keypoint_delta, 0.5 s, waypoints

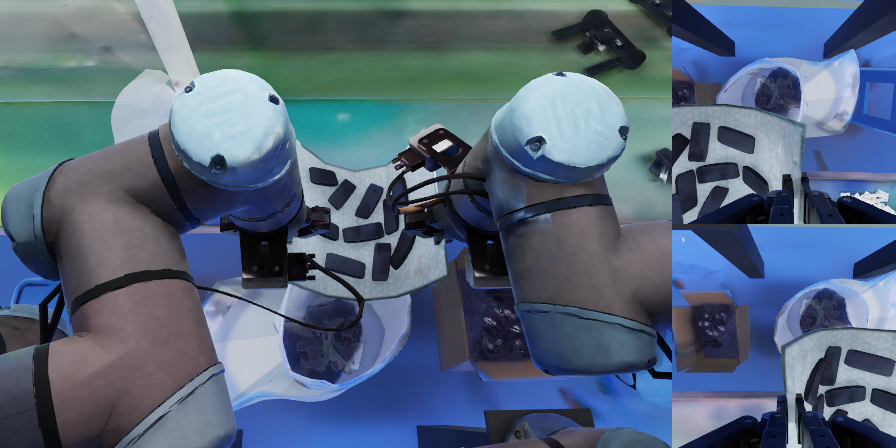R 150 530 225, 0 98 18, -100 0 -2, 8. L -65 530 222, 0 98 17, -100 0 -2, 9. Camera 727, 1 91 41, 100 -1 0

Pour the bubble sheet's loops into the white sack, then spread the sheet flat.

R497498462492501492509501493 L500498462508501493491502493
